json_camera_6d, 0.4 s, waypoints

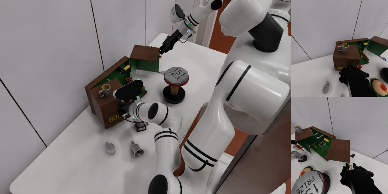R 83 -235 1116, -61 50 61, 3 -76 65, 25. L -92 41 896, -43 -3 90, 80 -47 37, 14. Camera 849, 0 -66 -76
{"right": {"position": [0.083, -0.235, 1.116], "rotation": [-0.790, -0.417, -0.449, 0.030, -0.758, 0.652], "gripper": 0.025}, "left": {"position": [-0.092, 0.041, 0.896], "rotation": [-0.410, -0.884, -0.224, 0.804, -0.467, 0.368], "gripper": 0.014}}

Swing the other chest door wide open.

{"right": {"position": [0.083, -0.236, 1.116], "rotation": [-0.790, -0.417, -0.450, 0.028, -0.758, 0.652], "gripper": 0.024}, "left": {"position": [-0.136, 0.080, 0.864], "rotation": [-0.319, -0.931, -0.176, 0.881, -0.360, 0.307], "gripper": 0.013}}
